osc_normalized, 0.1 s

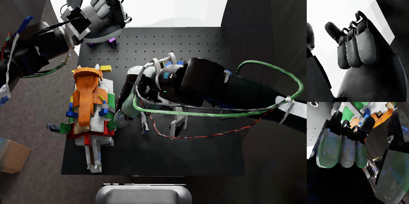R 334 97 166, -36 89 -29, -76 -10 64, 24, tips 40 96 68, 43 50 76, 23 76 1, 39 72 -12, 53 71 -25. L 585 122 348, 83 -2 56, 34 -77 -54, 22, tips 33 -96 75, 36 -52 82, 15 -76 10, 30 -76 -4, 44 -76 -15. Camera 144 0 700, 39 3 -92, 2 -100 -3

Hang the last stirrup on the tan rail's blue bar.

[-0.028, -0.042, -0.005, -0.030, -0.097, 0.146, 0.38, 0.000, 0.000, 0.000, 0.000, 0.000, 0.000, 0.000, 0.000, 0.000, 0.000, 0.000, 0.000, 0.000, 0.000, 0.000, 0.000, 0.000, 0.000, 0.000, 0.000, 0.000, 0.42, 0.000, 0.000, 0.000, 0.000, 0.000, 0.000, 0.000, 0.000, 0.000, 0.000, 0.000, 0.000, 0.000, 0.000, 0.000]
